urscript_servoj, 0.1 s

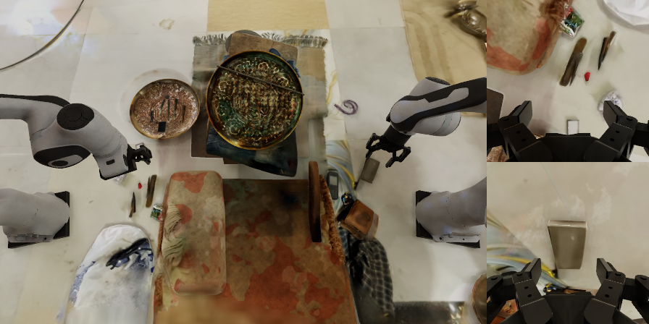R joints -23 -1 -24 -164 37 140 -21, 201 -517 64, -42 20 -88, -44 -90 1, 66. L joints 13 -17 -4 -157 -2 140 48, 140 350 183, 0 0 -100, -34 94 0, 85. Camera -154 -23 1017, 34 1 -94, 0 -100 -1
servoj([-0.4003, -0.0203, -0.4146, -2.8592, 0.6501, 2.4522, -0.3616]) # right
rq_move(56) # right
servoj([0.2201, -0.2933, -0.0660, -2.7350, -0.0277, 2.4384, 0.8336]) # left
rq_move(1) # left

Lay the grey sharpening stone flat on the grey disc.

servoj([-0.3984, -0.0148, -0.4120, -2.8583, 0.6602, 2.4570, -0.3683]) # right
rq_move(0) # left
